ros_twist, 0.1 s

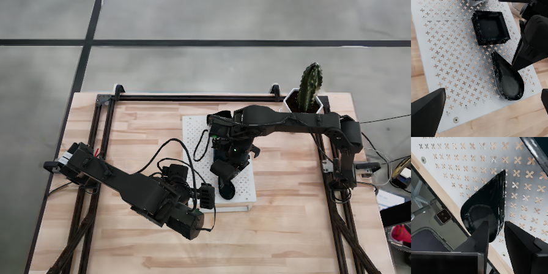R -43 -51 197, -48 19 -85, 62 -62 -49, 12. L -89 53 275, 50 -44 -75, -24 -90 36, 80. Camera -305 24 1040, 43 0 -90, 1 -100 0

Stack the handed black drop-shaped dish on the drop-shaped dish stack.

right_twist: {linear: {x: 0.008, y: -0.009, z: 0.039}, angular: {x: 0.00, y: 0.00, z: 0.00}}
right_gripper: {position: 0.013}
left_twist: {linear: {x: 0.000, y: 0.000, z: 0.000}, angular: {x: 0.00, y: 0.00, z: 0.00}}
left_gripper: {position: 0.079}
